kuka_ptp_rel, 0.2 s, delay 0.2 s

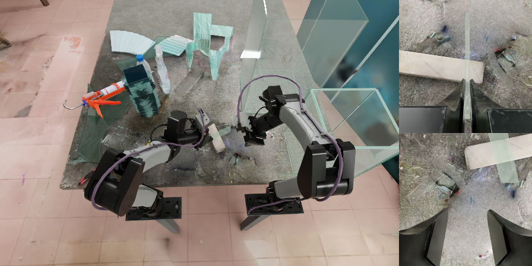R joints 4 78 57 -64 -39 -92, 231 -135 126, 2 64 -77, 99 9 10, 55. L joints -26 76 26 20 37 14, 253 0 97, 36 -84 -40, -90 -42 9, 5. Camera -169 43 868, 50 0 -87, -4 -100 -2

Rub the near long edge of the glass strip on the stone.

R: PTP_REL {A1 0.01, A2 -0.33, A3 -0.31, A4 0.49, A5 -0.05, A6 0.29}
R: GRIP(54.5)
L: PTP_REL {A1 -0.09, A2 1.32, A3 -0.84, A4 2.05, A5 -0.18, A6 0.10}
L: GRIP(0.0)
